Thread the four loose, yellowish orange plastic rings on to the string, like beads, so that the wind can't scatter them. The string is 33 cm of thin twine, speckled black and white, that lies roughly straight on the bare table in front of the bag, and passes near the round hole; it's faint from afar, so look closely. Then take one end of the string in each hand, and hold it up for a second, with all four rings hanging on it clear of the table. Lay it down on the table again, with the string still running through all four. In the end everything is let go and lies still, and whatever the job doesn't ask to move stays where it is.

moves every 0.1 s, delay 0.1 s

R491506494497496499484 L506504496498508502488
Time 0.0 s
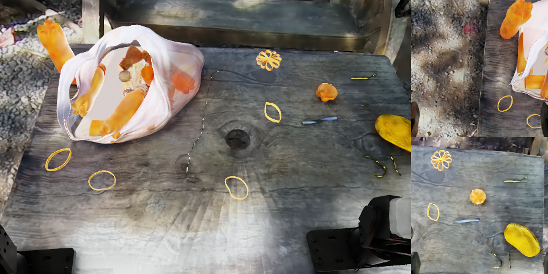C559 R580566343498588547600499508098 L402567331495587549600500510098

R481511487494492498484 L511508491496515504488
R472517481492491497477 L517511487495519505482
R469517478494491496484 L521510485496520505488
R470517476495493496493 L523508483498520504494
R483510482497497497500 L516503487500514503500
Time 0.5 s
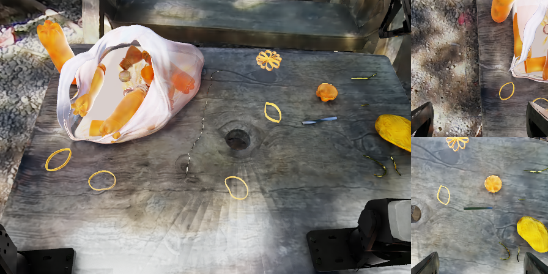C559 R570572337494592539598498520067 L406572328500591542600503494075

R484512483497498497484 L516504487500514503488
R480516482496497497484 L519507486499516503488
R473520478495495497492 L522510484498518504494
R483513486498498498500 L515505488499513503500
R484513486498499498484 L514506488499513503488
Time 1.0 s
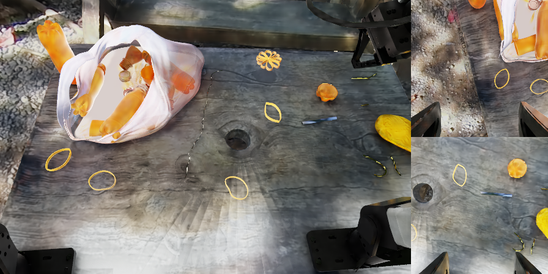C559 R560579329493595531596497529052 L413577323504592538597506476063

R480516485498498497484 L515509487499514504488
R473521482497495497493 L518512484498517504494
R483514489 L512507489500512504500
R484514489498499498484 L511507490500512504488
R481517488498498498484 L513510489499514504488
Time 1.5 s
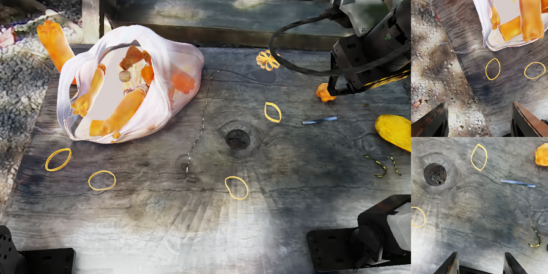C559 R551586322495597524593496537032 L419582319507594533591507460049

R475523483497496498492 L516513488499516505494
R484516489498498498500 L511507492500512504500
R484517490498498498487 L510507493501512504488
R480522489497497498487 L512510493500513504488
R475529485495495497495 L515514491499516504494
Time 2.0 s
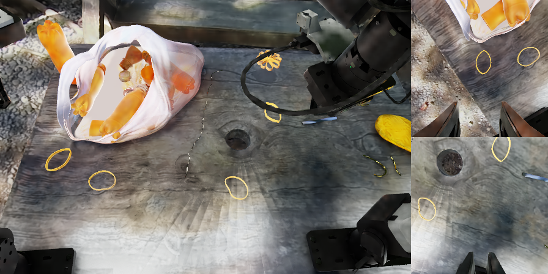C559 R542594317495598519590496544009 L425588314508596526583508445031

R483521490496497497500 L510508495501512503500
R483521489497497498495 L510509495501512503488
R480524488497496499495 L512511494501513503488
R476531484495494497500 L515515492499516503494
R484522488495496498500 L509509495500511502500
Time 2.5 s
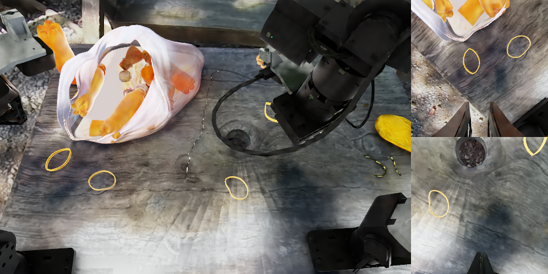C559 R534604311497599513586496551000 L430594311509598520572508431017

R484523487495496498500 L509510496501512503491
R480526486495495499500 L511514496501514503491
R476534482493493498500 L514518494499516503500
R485525486494496498500 L509511496500512502500
R486525486494496499500 L509511497500512502494
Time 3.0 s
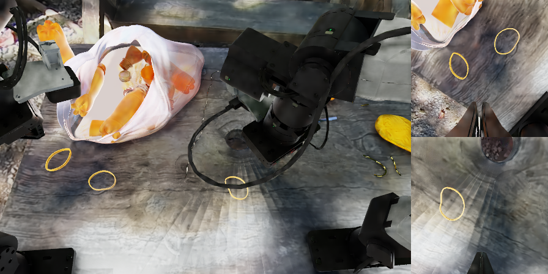C559 R526615307500600507581496558000 L435601308508599515559507420006

R483528486494495499500 L510516497499514503494
R480536483492493498500 L512521496498516504500
R487526485493495498500 L508515498499512503500
R494513490495497499500 L510519498498515503500
R497503494 L513526498497519504500
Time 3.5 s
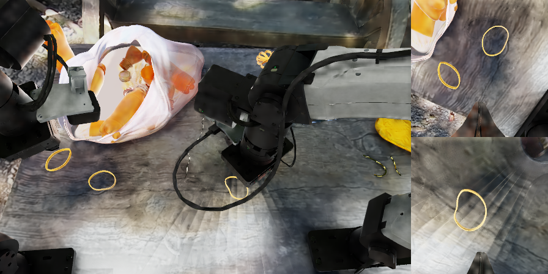C559 R521626303502600501578497563000 L439608306507599510545506411000

R497502496 L511522497497516504500
R497502496 L509522498497516504500
R497502496 L509520501498516503500
R497502497 L508523500497516503500
R498502498 L505515499498512502500
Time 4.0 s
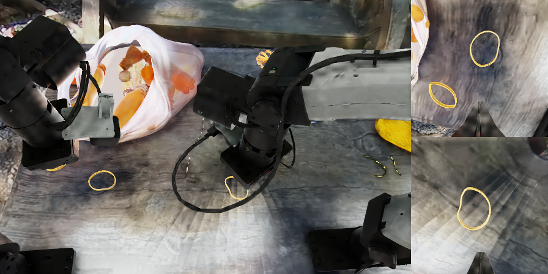C559 R520626302502600500577499563000 L443618305504600504527503404000

L505512500499511502500
L505511501499510501500
L505513501498510502500
L504511501499509502500
L504509501499508501500
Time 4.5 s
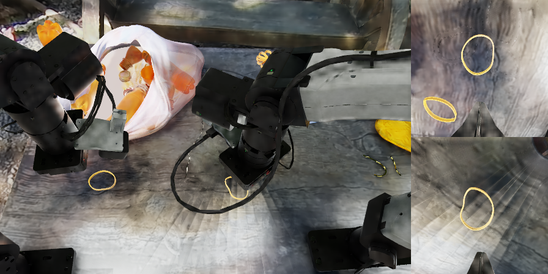C559 R520626302502600499577499564000 L445624305501600500515500401000

L503508501499508501500
L504509501499508501500
L504509501500508501500
L503506501500506500500
L502503501500504500500
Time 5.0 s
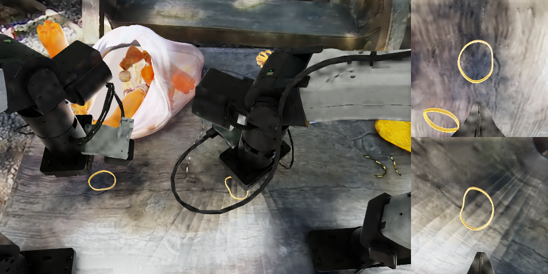C559 R520626302502600499577499564000 L446627305500600498508498400000

L502501501
L502501501
L502500501
L502500501
hold
hold
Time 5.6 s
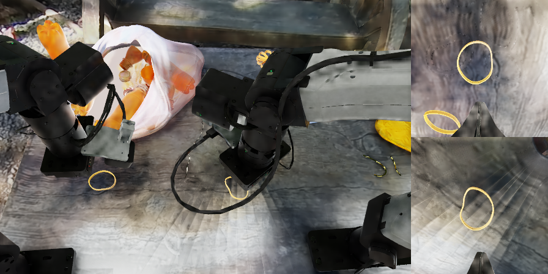C559 R520626302502600499577499564000 L446627305500600498506498400000

hold
hold
R497513502500497500500 L503513502500497500500
R494524503500494500500 L506523503500495500500
R495529502500492499500 L505528499499493501500
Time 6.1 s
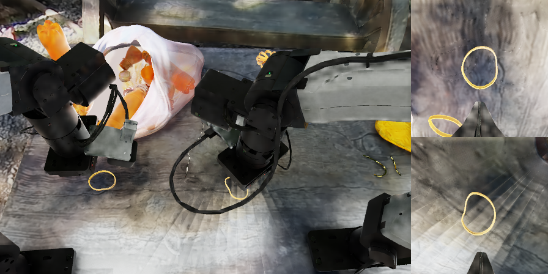C559 R518630303500600500576500564000 L448631306501600500505500400000

R499525501499493498500 L501524497498493501500
R501519500500495499500 L499519497499494501500
R501515500500497499500 L498516498499496501500
R502512500 L498514498499497501500
R501509500 L498510498499497501500
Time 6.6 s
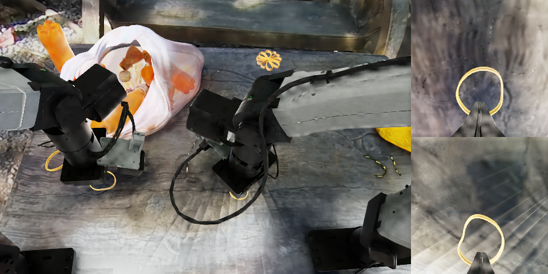C559 R517638303501600499574499568000 L448639306500600499508499400000

R501508500 L498508498499497501500
R500508500 L499508499500497500500
R501508500 L499509499500497500500
R501507500 L498508498499497501500
R501506500 L498507498499497501500
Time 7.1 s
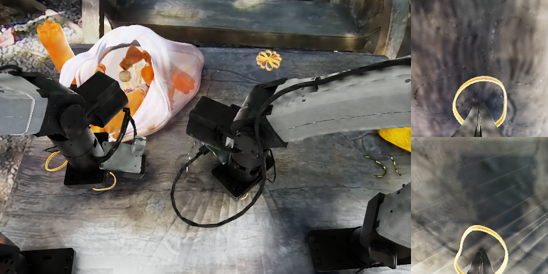C559 R517642303502600499574499568000 L448643306500600499508499400000

R500504500 L499505499
R501504500 L498503499
R501504500 L498503498
R501504500 L498503499
R501504500 L499503499
R501504500 L498503499
R501504500 L498503499
R501504500 L498503499
R501504500 L498503499
R501504500 L498503499
R501504500 L498503499
R501504500 L498503498
R501504500 L498503499
R501504500500498500514 L498503499500497500514
R501503500500498500509 L498503499500497500509
R501503499499498500516 L498503498499497501516
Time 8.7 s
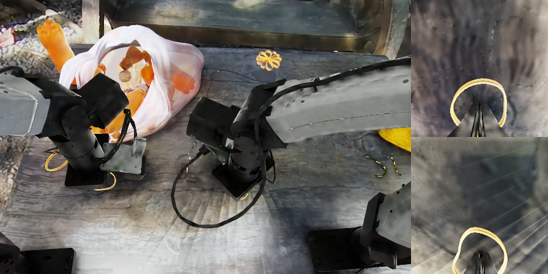C559 R517642303501600500574499568007 L448643306500600499508499400007

R502503498499498500510 L498503498499497501510
R502503498499499499516 L497503498499498501516
R502503497498499499510 L498503499499498501510
R502503497498499499505 L497503499499498501505
R502503497 L498503499
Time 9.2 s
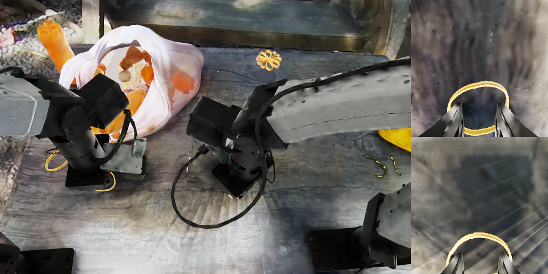C559 R517642304501600501573498568028 L449643305501600499509498400028

R502503497 L498503499
R502503497 L498503499
R500498498 L499498500
R499493499 L500493502
R495482501 L503482505
R489471503 L506471509
R491463517501505504500 L503465515503491499500
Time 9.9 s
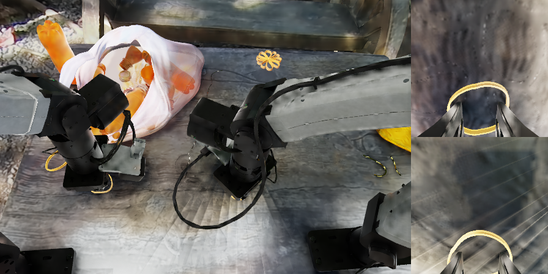C559 R519641302505600498573498569029 L447642304498600495509496401029

R498461528503510505500 L497464517505484498500
R509466536503512505500 L487468514505481497500
R512468543505512506500 L482470516506480497500
R514471544505510506500 L480472516506482497500
R516474543505509505500 L478476515506483498500
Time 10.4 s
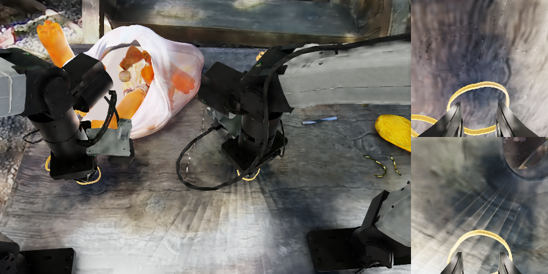C559 R523633311505600496581498558029 L442634306498600494527495404029

R517476544505508505500 L476478516506483498500
R518478544505508504500 L475480515505484498500
R520481544505508504500 L474482514505484498500
R521485544504508503500 L474484514506485498500
R521488541503507502500 L475484513506486499500
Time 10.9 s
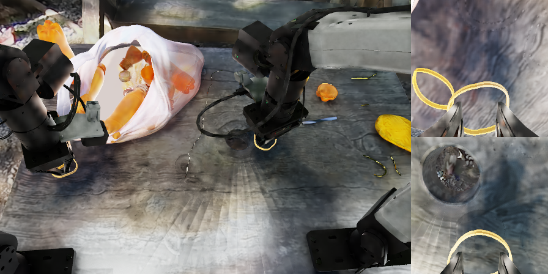C559 R533630326502600497589500545029 L431631308499600495549496413029

R514489531503504501500 L483486511505491499500
R511489526503503501500 L485487510504493499500
R510489525503503501500 L486488509504494499500
R511490526503504501500 L486488509504494499500
R510490524503504501500 L489488509504496499500
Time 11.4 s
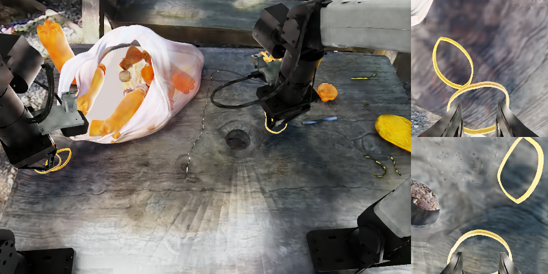C559 R539630335502600496592500538029 L423631310500600496561496421029

R508489521503503501500 L491488509504497499500
R507489519504503501500 L492489509504497499500
R506489518504503501500 L493489509504497500500
R506489518503503501500 L493489509504497500500
R506489518503503501500 L493489509504497500500
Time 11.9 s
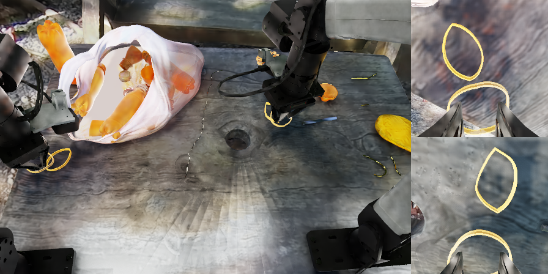C559 R542630339502600496594500534029 L420631310500600496565496424029

R506489518503502501500 L492489509504497500500
R504489514503501501500 L494489509504498500500
R502489512503501501500 L496489508503499500500
R501489511503501501500 L497489508504500500500
R501489511503501501500 L498489509504500500500
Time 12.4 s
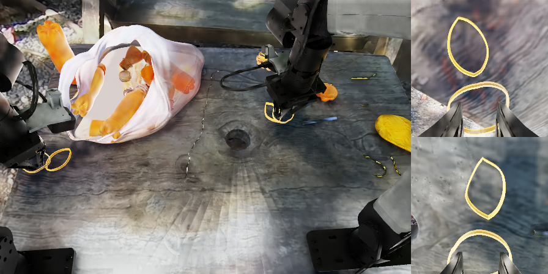C559 R543630341501600496594500533029 L419631310500600496567496426029

R501488511503501501500 L498489508503500500500
R501488510504501501500 L498489508503500500500
R501491509503501501500 L498490508504500500500
R501494504 L498494504
R501495503 L499496502
R500497501 L500496501
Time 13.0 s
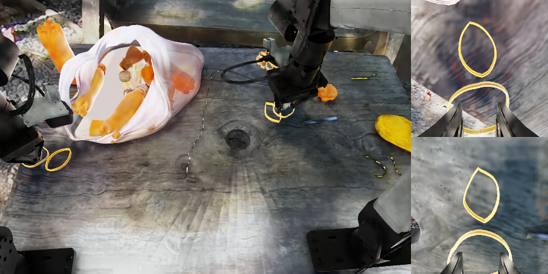C559 R543628344501600498595500532029 L418629312500600498568499426029

R500497501 L500497501
R500497501
R500498501
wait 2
R496506512501501500500 L509508508
R492513522501502500500 L517515514
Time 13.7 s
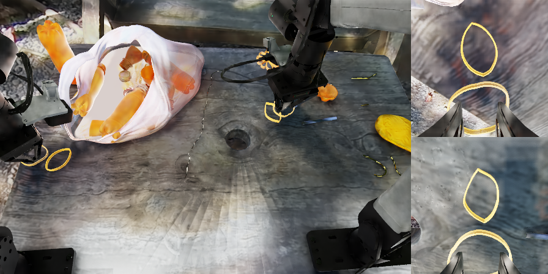C559 R543628344500600499595500532029 L418628313500600500567499426029

R492515521 L517517513
R496526511498503499500 L511522507497498500500
R499528504498502499500 L505524503498497500500
R501530500498502499500 L504527498497498500500
R503527493495502498500 L503523491496499500500
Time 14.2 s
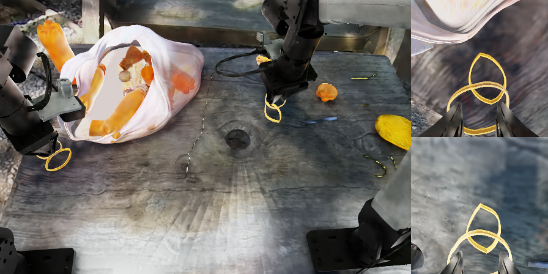C559 R540631352498600504595501532029 L422633320500600504567503426029

R505527489494502497500 L503524486494499500500
R504527490494502498500 L503524488495499500500
R504525490495502498500 L503522488494499500500
R505524489494502497500 L502520486493499500500
R505523489495502497500 L503519487494499500500
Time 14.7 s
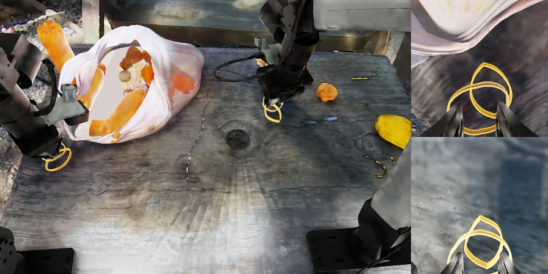C559 R540635352499600503595500532029 L422637319500600503567502426029

R504521489495502498471 L503518487495499500471
R505519489495502498471 L503516486495499500471
R505518489495502498491 L503514487495499500491
R504517490495502498500 L503514488495499500500
R504517489495502498500 L503513488495499500500
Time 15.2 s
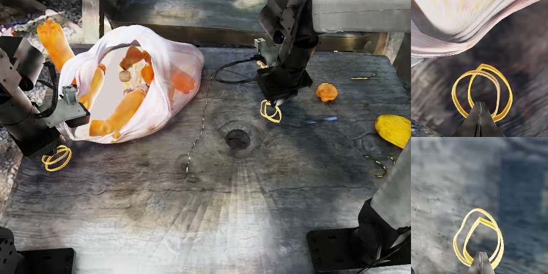C559 R540636352499600503595500531000 L422638319500600503567502426000

R504517489495501498500 L503513488495499500500
R504517491495501498500 L502513490496499500500
R502514495497501499500 L501512494
R501511498 L500509497
R500508499 L500508497
